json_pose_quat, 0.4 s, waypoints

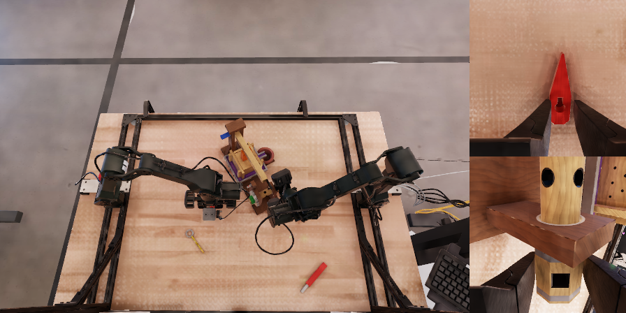R 37 -142 78, 65 27 -71, 63 34 70, 32. L -12 101 17, 0 0 -100, 0 100 0, 16. Camera -298 5 1043, 43 1 -90, 1 -100 -1
{"right": {"position": [0.037, -0.142, 0.078], "rotation": [0.225, 0.486, 0.787, 0.308], "gripper": 0.032}, "left": {"position": [-0.012, 0.101, 0.017], "rotation": [0.002, 0.002, -1.000, -0.002], "gripper": 0.016}}

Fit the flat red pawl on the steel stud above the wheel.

{"right": {"position": [0.036, -0.141, 0.078], "rotation": [0.222, 0.486, 0.786, 0.310], "gripper": 0.019}, "left": {"position": [-0.012, 0.101, 0.023], "gripper": 0.003}}
